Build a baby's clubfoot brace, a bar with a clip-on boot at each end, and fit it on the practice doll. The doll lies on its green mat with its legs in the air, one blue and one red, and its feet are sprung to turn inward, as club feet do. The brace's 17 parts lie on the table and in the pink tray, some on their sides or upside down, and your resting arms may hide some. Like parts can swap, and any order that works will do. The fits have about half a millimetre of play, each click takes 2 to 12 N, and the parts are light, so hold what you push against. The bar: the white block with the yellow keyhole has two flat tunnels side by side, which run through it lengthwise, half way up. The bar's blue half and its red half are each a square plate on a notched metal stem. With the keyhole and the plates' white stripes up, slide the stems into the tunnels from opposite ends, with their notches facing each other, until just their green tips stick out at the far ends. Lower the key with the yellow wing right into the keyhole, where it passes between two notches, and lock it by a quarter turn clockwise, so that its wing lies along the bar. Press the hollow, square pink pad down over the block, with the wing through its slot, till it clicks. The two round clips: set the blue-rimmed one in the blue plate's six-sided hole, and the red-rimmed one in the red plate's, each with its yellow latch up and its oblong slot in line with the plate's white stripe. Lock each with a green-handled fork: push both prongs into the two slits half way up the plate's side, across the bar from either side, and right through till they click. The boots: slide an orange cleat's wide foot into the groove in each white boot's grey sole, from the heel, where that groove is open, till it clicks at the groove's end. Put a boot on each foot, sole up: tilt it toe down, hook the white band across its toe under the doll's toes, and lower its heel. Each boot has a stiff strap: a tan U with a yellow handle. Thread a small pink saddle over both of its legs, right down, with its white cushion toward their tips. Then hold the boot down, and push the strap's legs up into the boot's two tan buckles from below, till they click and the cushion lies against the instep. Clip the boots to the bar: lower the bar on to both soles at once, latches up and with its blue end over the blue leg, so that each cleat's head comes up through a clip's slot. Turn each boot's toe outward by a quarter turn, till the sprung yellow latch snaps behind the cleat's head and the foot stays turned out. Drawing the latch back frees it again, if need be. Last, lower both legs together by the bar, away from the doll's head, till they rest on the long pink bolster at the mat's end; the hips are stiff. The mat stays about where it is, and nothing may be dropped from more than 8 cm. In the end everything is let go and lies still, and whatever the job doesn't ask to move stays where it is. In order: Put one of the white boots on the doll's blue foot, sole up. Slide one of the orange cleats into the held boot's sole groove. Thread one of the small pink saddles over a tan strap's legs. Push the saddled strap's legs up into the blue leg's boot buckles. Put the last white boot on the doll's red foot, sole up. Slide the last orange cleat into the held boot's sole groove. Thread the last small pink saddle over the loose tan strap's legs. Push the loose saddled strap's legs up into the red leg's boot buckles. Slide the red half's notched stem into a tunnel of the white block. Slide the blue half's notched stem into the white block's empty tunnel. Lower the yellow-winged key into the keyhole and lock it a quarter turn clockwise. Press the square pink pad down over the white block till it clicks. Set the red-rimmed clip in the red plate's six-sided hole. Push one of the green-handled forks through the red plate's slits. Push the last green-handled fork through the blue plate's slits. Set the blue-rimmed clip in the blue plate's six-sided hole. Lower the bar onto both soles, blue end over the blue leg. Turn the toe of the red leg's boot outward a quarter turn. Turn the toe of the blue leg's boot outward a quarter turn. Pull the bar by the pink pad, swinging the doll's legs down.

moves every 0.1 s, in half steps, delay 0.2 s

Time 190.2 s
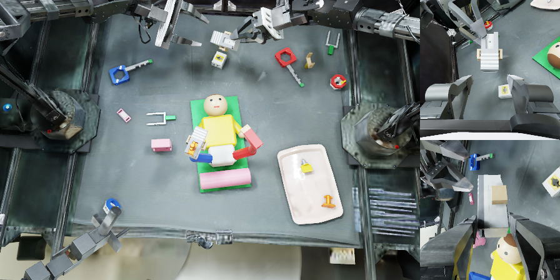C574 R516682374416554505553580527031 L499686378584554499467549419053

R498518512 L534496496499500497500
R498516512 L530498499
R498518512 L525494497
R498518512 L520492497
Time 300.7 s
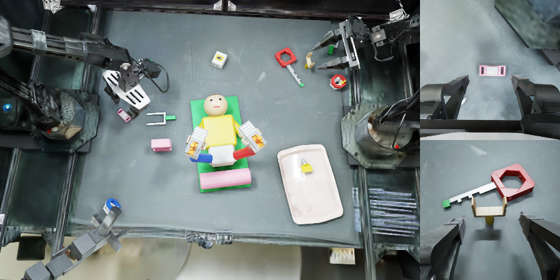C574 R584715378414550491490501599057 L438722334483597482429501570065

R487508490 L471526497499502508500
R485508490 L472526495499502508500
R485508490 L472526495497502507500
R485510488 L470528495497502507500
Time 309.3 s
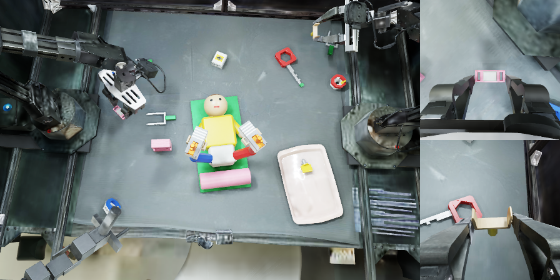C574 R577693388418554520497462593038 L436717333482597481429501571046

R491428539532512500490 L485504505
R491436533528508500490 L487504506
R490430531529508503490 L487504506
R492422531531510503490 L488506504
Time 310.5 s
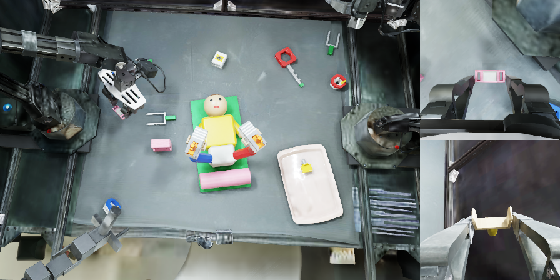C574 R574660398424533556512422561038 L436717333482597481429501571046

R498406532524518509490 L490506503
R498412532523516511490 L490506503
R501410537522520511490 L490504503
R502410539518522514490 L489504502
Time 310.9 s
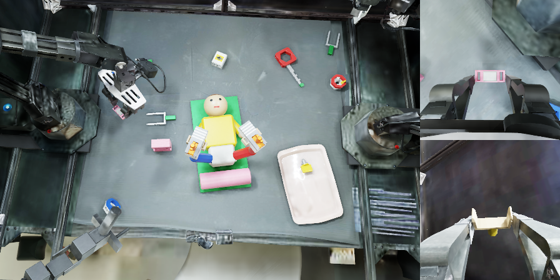C574 R574646400429521567519414547038 L436717333482597481429501571046

R502412539518522514490 L489504502
R506412541516526515490 L490506503
R509412544511528515490 L490506503
R506422539509524514490 L490506505
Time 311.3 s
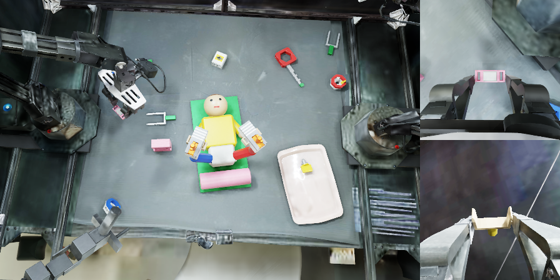C574 R575633405437509577530411534038 L436717333482597481429501571046

R507428543503530514490 L489504502
R509430549498536516490 L489504502
R501442546489538517490 L490506503
R498458542483536515490 L490506503
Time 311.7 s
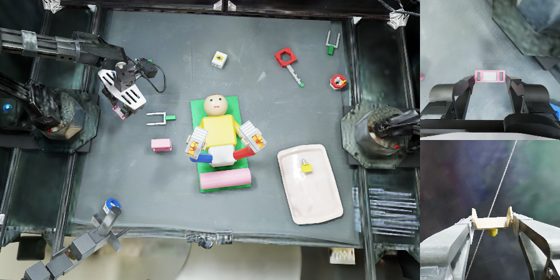C574 R578621411451500587541412523038 L436717333482597481429501571046

R488484530471532514490 L490504503
R483500521468530511490 L489504502
R469518507464522505490 L489504502
R463528501461518502490 L489506502
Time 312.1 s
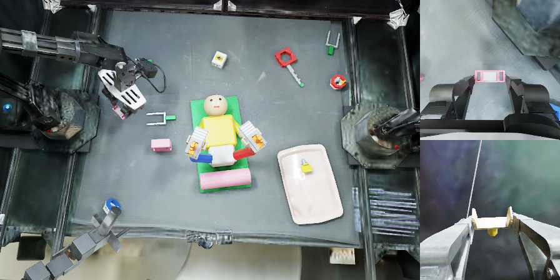C574 R578616417471508595553418523038 L436717333482597481429501571046

R457536490458512498490 L489506502
R453542482459510495490 L490506503
R446548473460506493490 L490506503
R444546467461502491490 L489504502
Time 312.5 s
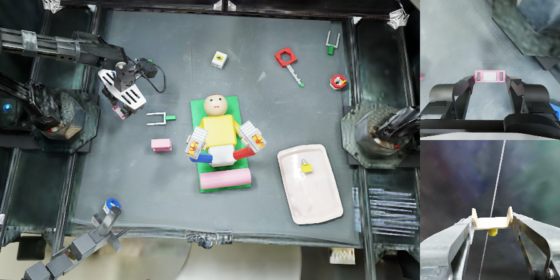C574 R573622415481531593556425536038 L436717333482597481429501571046

R460528480474500494490 L489504502
R460528480477500493490 L490506503
R456534476474498490490 L490506503
R459528480478498491490 L490504503
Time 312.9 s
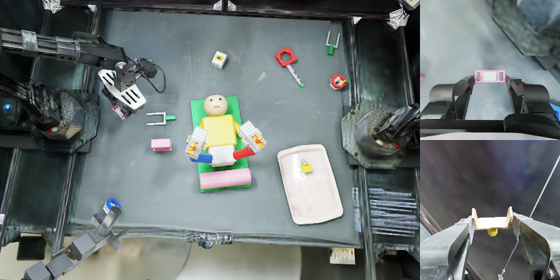C574 R567631410485552584552432551038 L436717333482597481429501571046

R454534480478496489490 L489504502
R453542482477496489490 L490506503
R455538484478496489490 L490506503
R455544489481496488490 L490506503
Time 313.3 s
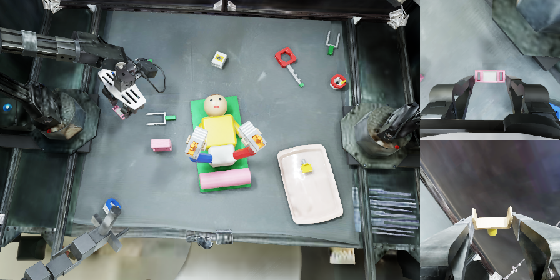C574 R561639405488566575547438562038 L436717333482597481429501571046

R454552493480496486490 L489504502
R455550495482496486490 L489506502
R457552494482498486490 L490504503
R457556490482496485490 L490504503
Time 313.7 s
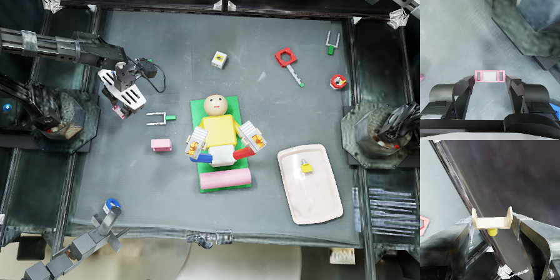C574 R554650403493577564540443572038 L436717333482597481429501571046

R459554490484496485490 L489506502
R459552488484496485490 L491504501
R458558486481496484490 L490504503
R462554487482496485490 L490506503
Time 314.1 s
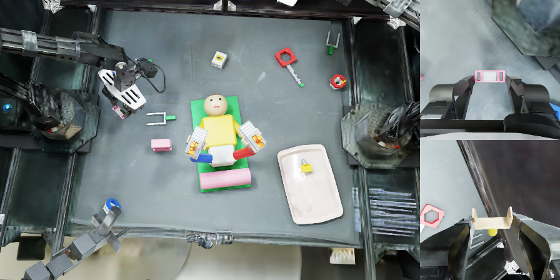C574 R548661400500584554533449579038 L436717333482597481430500571046

R465554484482496485490 L489506502
R465558480482496485490 L490504503
R467552481484496485490 L489504500
R468554479482496485490 L491504501
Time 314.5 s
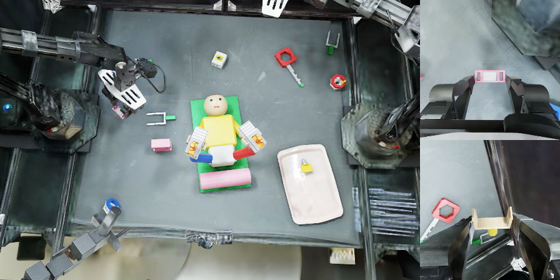C574 R543673397509590543526457586038 L436717333482597481430500571046

R467556474483496483490 L491504501
R471552476484496485490 L491504501
R472554472482494485490 L489504502
R473556470481494482490 L490504503
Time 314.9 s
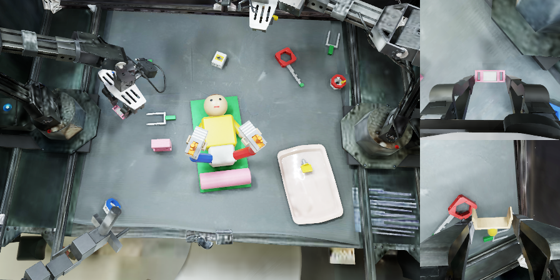C574 R539685392518593532520465591038 L436717333482597481430500571046

R476552473483496483490 L491504501
R478552468483496483490 L491504501
R479554466481494482490 L491504501
R481552467482494485490 L491504501
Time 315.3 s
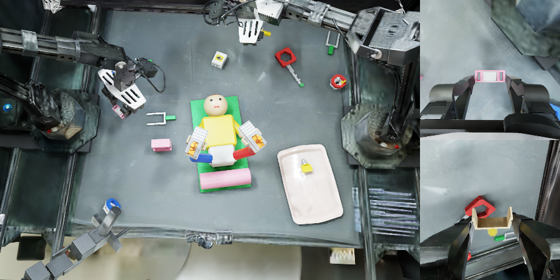C574 R536697386528594521514474596038 L436717333482597481429500571046

R484552464482494485490 L491504501
R486554460481494482490 L491504501
R486550464483494483490 L494504500
R487546467484494485490 L494504500
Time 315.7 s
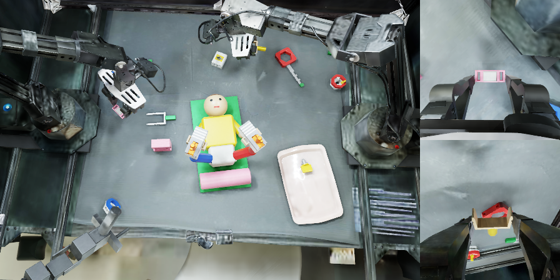C574 R535708380539592510509485598038 L435717333482597482429500571046

R487542473487496489490
R491538479491496490490
R491522486494498493490
R490516494
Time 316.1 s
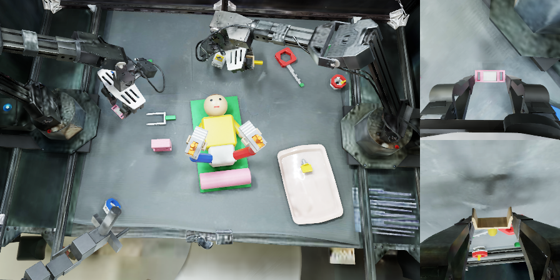C574 R534718374548588502506494600038 L435718333481596481429500571046

R490516498
R489516500
R491510501
R494508500
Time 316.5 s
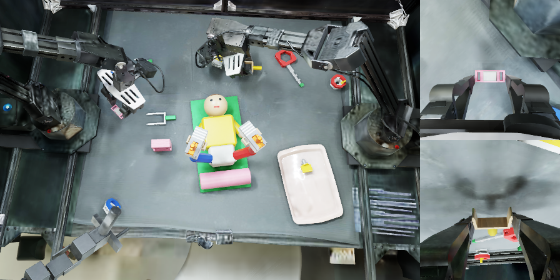C574 R534722372550586500505497600038 L435718333480596481429499571046

R496510500
R496514499
R498514499
R496512499
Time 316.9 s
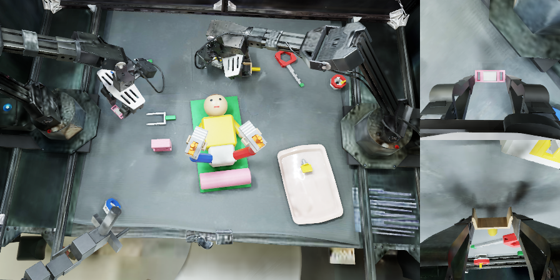C574 R533725372549587500505497600038 L434718333480596481429499571046

R497506497
R499502497
hold
hold
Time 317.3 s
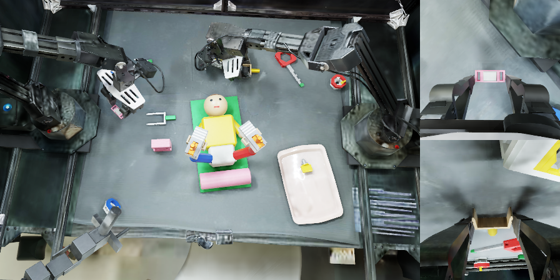C574 R533727372550587500505497600038 L434718333480596481429499571046

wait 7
R501504498498498499490
R504508495497500497490
R503508497
R503508497
R501506498
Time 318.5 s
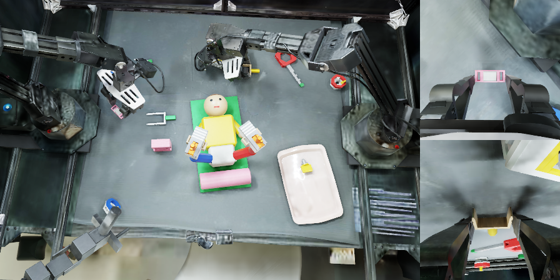C574 R533727372550587501505496600038 L434718333480596481429499571046

R501508498
R503508499
R500508500
R501506498
R502508501
R501506498
R501508498
R501506498
R503508499
R500506500
R501508498
R501508498
R500506500
R501508498
R500508500
R500508500
R500508500
R500508500
R500508500
R502508501
R500508500
R502508501
R500508500
R500508500
R500510500
R500508500
R500508500
R502508501
R500508500
R500508500
R500504500500500500526
R501500498500500500526
R501502498498500499522
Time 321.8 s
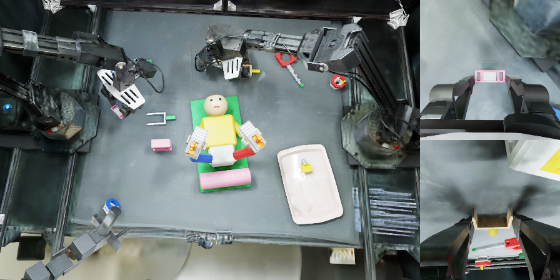C574 R534727372551586500505497600039 L434718333480596481429499571046

R500502496498500499505
hold
hold
R485480500
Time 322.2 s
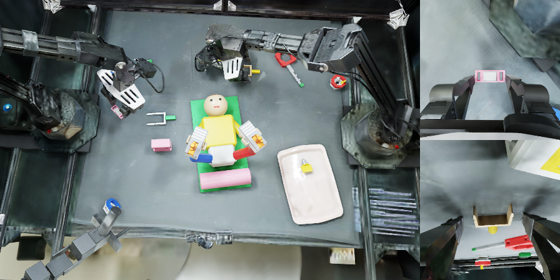C574 R534727372551586500505497600062 L434718333480596481429499571046

R470458501
R473444504499498513500
R483442511499496523500
R503448514501498535500
R521458512501500537500
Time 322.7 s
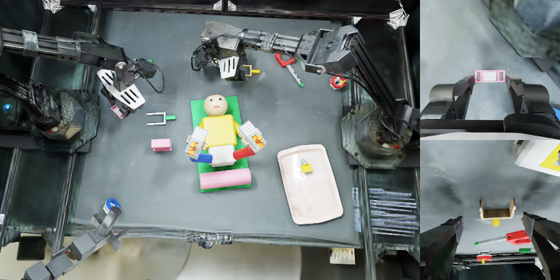C574 R531723370550587499504498600062 L434718333480596481429499571046

R526470516502502533500
R525476514502502527500
R522480511502502522500
R518480509502502518500
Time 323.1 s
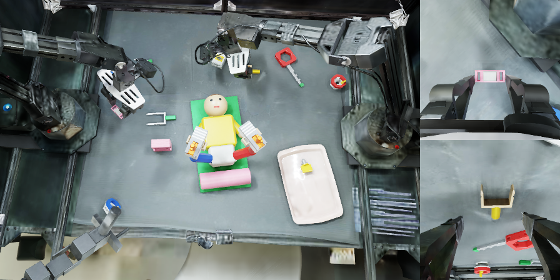C574 R533719370534594500503499600062 L434718333480596481429499571046

R519482507502502516500
R520482508502502516500
R518482509503502519500
R515482510503502514500
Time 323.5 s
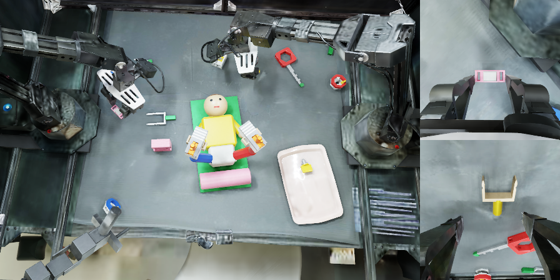C574 R536718370525597500503500600062 L434718333480596481429499571046

R510484513503502510500
R506486511502502505500
R505486510
R504486512
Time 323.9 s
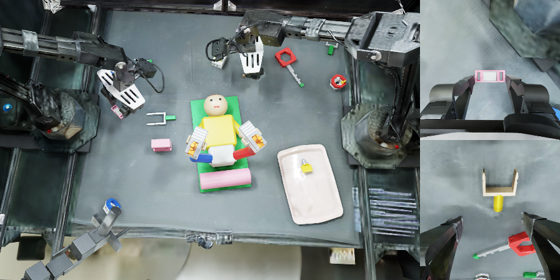C574 R537718369520598500503499600062 L434718333480596481429499571046

R504486512
R506486513
R504486512
R504486512
R504486512
R502486511
R504486512
R504486512
R504486512
R503484514
R504486512
R502488511
R501492509
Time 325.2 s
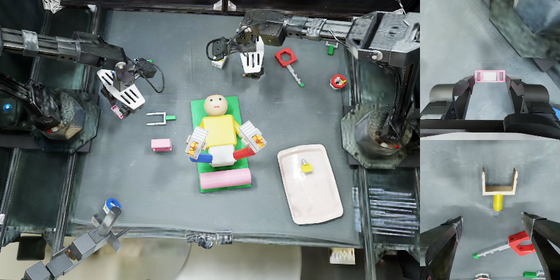C574 R537717370519598500503499600062 L434718333480596481429499571046

R501492509
R503492508
R503492508
R503492508
R503492508
R501490509
R503490510
R502492507
R501490509
R506508511499502502467
R508520512499504504467
R510524513499504504480
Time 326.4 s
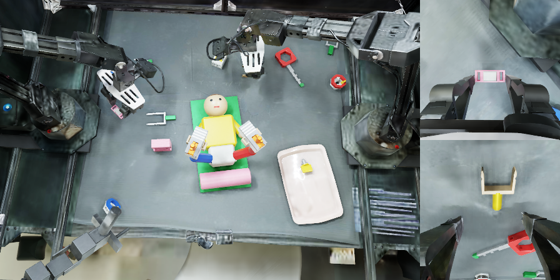C574 R538717370519598500503499600056 L434718333480596481429499571046

R511526511
R510528508
R511530504498502499500
R510524506
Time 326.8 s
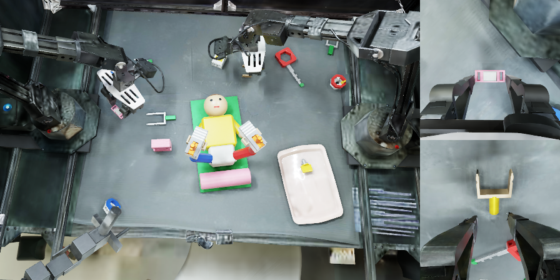C574 R538720371517599500504499600031 L434718333480596481429499571046

R509522505
R511524504
R511526504
R509526505
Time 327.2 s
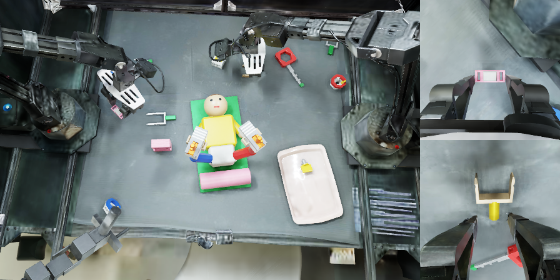C574 R539723371516599500505499600031 L434718333480596481429499571046

R509522505
R509514505
R510510506
R507508505
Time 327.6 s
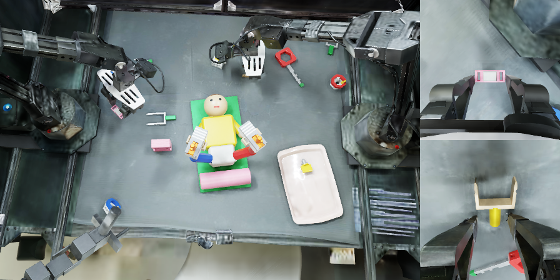C574 R539725371516599500504499600031 L434718333480596481429499571046

R509508505
R507508505
R507508505
R509508505
R509508505
R509508505
R509508505
R507508505
R507508505
R506506502
R506508502
R505506504
R504506501
R504504501
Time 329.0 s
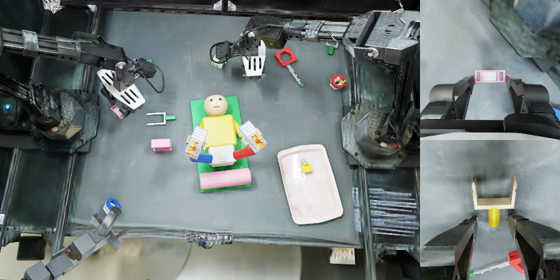C574 R539726371517599500505500600031 L434718333480596481429499571046

R504504501
R503506503
R503504503
R503504503
hold
R502504501
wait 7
R500500500500502500469 L505494504500516496490
R500498500500502500469 L506488507498530495490
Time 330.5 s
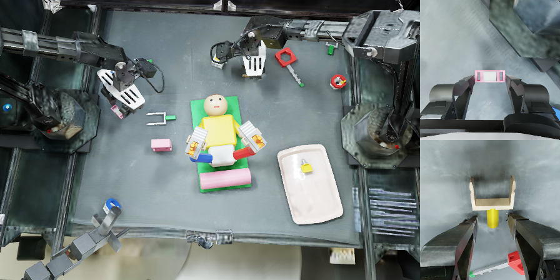C574 R540727371517599499505500600031 L434718333480596481429499571046

R500500500501500498484 L512484509496540494490
R500498500500500500489 L515482510496544494490
R498498499500500500489 L517480511498544495490
R498498499500500500489 L517480511498544495490
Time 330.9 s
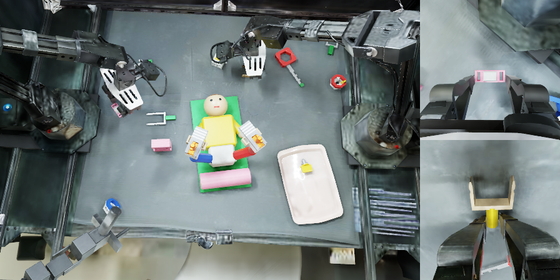C574 R540727372517599499505500600011 L435716334479596483443502582046

R498470499 L522480511496544494490
R498442499 L523480511495544496490
R491430490488494504490 L531478514498544495490
R481428478479490511490 L535476514498544495490
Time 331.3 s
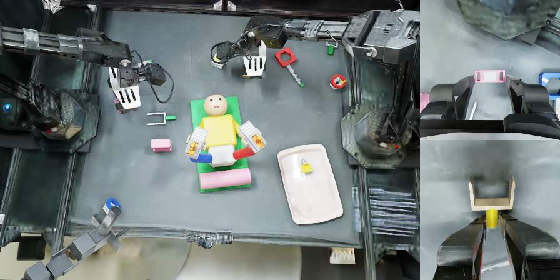C574 R541726371519598498505501600011 L437713336478596486467506594046

R474448468471486514490 L539474515498544493490
R473464466468486515490 L543472517497544492490
R469470464469484518490 L547470516497544492490
R469478464467484517490 L550470515498544493490
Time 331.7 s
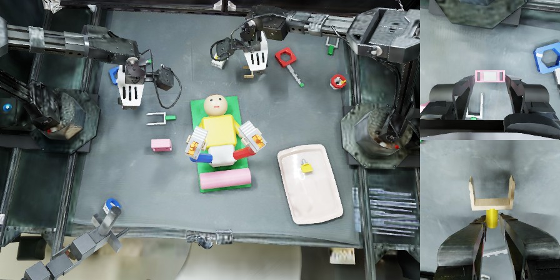C574 R540718366517597485497516599011 L442710339477597490494509599046

R470482467467484519490 L554468517499544491490
R470484467466484521490 L554468515498544493490
R467480468468486522490 L556466515498544493490
R466478467469486524490 L556464515499544491490
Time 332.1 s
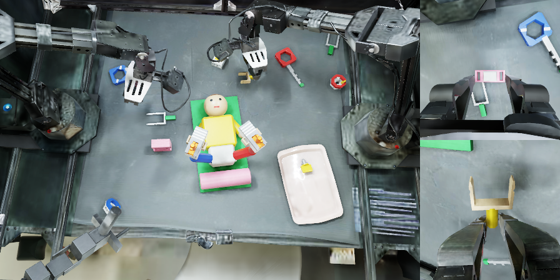C574 R536716360510594467484534593011 L450705341478597494521511597046

R467474470471486525490 L557462514501544492490
R466474472470484527490 L557462514501542492490
R465470474471486530490 L558462512500544494490
R465470475471486530490 L556462511500544494490
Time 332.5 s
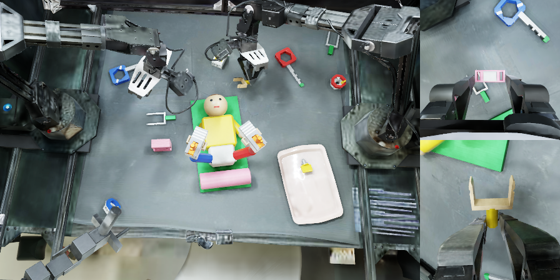C574 R531713355503587451469547583011 L459700344481598499547511588046

R466466478473486530490 L557460509500544494490
R467466481472486532490 L555460508500544494490
R466462482474488533490 L555458508502544494490
R465460484476490534490 L553458508502544494490
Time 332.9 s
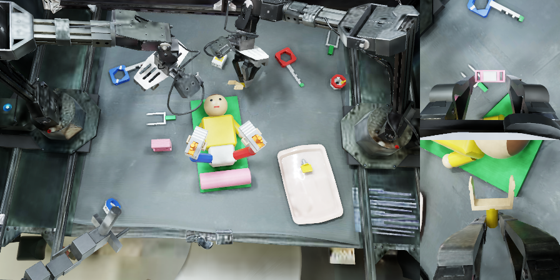C574 R527709351494578437453554570011 L467695346483598503569510572046

R466458487477490536490 L554456506502544494490
R468458490477490536490 L554456506502544494490
R467458491478490539490 L554456504502544494490
R469454492478490539490 L555454502503544493490
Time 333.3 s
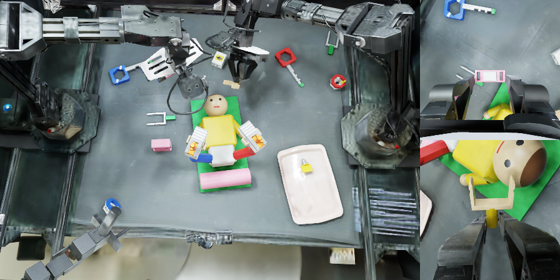C574 R522704348485566426438552559011 L476689348486599508586508550046

R470454495480492540490 L557452503505542493490
R472450495480492540490 L559450502505544493490
R472450500482494540490 L561448502505544493490
R473450502482494540490 L562446501505544493490
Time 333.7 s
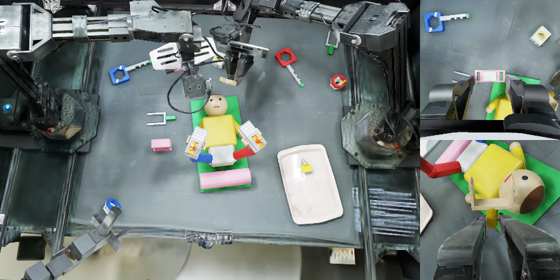C574 R518698347477552418423543548011 L485683349490599512596507526046

R473450504484496541490 L565444499507542494490
R475448503484496541490 L567444498507542492490
R478450506486498542490 L565442498508542490490
R482452508487498538490 L559444497506538490490
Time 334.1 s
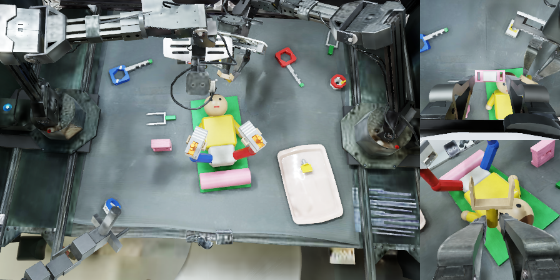C574 R514692347470538412413528542011 L495675350496598517600505499046

R485460505491500529490 L545456496505528493490
R486458508490500531490 L545454496507530492490
R486454509490498537490 L552450494507536492490
R488464508492500527490 L539464494507528492490
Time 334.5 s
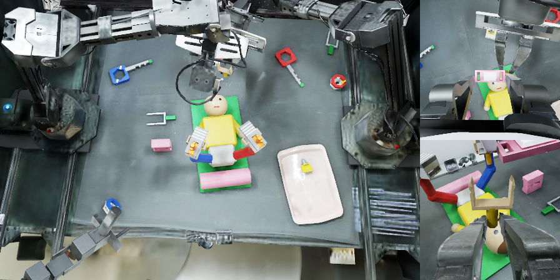C574 R512686348465526410409512539011 L505669350502598521597503477046

R494476504495500513490 L522482494505514493490
R496484500498500506490 L512494496502508494490
R496486500 L510498497502506494490
R496486499 L507498494501506496490
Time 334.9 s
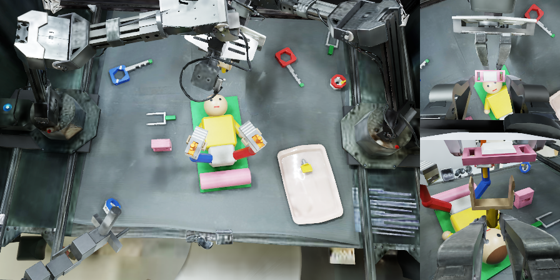C574 R511683349462518409408502539011 L510667350507597523593502464046

R498486499 L502494494
R498486499 L500494494
R498486499 L498492495
R497486497 L500492496
